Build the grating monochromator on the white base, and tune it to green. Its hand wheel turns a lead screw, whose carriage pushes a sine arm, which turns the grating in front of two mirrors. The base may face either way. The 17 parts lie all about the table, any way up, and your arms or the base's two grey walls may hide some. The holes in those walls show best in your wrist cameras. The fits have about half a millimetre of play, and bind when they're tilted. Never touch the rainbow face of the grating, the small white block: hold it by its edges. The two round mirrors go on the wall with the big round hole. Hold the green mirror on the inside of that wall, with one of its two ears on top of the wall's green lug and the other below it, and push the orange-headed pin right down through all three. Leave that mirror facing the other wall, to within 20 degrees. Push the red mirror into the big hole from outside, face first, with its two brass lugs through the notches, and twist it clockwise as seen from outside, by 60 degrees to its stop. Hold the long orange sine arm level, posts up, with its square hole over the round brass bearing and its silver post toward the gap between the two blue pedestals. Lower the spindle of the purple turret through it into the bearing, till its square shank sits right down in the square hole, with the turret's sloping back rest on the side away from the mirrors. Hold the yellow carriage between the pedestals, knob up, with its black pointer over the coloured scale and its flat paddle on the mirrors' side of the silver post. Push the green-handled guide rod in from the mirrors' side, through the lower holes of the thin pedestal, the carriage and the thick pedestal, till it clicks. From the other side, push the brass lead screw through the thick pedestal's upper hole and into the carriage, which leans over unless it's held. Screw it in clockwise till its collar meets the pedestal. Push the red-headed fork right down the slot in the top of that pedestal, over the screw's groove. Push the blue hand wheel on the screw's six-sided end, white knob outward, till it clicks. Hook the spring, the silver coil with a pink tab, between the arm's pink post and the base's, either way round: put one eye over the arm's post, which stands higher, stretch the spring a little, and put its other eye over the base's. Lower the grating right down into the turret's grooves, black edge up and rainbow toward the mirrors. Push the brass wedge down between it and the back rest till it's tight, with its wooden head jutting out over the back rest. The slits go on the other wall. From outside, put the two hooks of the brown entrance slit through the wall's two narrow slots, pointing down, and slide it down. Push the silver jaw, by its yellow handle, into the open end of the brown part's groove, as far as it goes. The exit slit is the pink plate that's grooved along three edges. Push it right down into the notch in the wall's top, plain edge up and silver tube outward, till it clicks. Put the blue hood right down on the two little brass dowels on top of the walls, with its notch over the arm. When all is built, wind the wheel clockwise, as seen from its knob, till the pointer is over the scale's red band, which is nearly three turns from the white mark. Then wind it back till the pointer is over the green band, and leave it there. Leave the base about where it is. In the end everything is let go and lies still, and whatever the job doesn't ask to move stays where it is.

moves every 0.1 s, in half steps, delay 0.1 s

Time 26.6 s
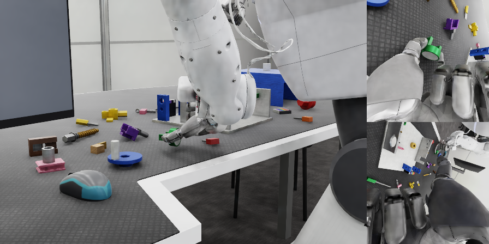C511 R535489600507575434572451452096e621420589 L491548480416533544544493590036e494458399

L499480501
L499474501499502501490
L499470501
L499470501501502501490
L499472501
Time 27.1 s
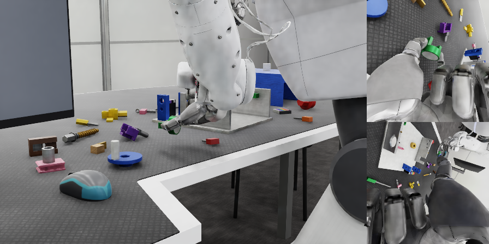C511 R535489600507575434572451452096e621420589 L491542480416533544545494589036e495453397

L496472501500502503490
L497474500
L497474503500506503490
L497474506501508504490
L496472504500508506490
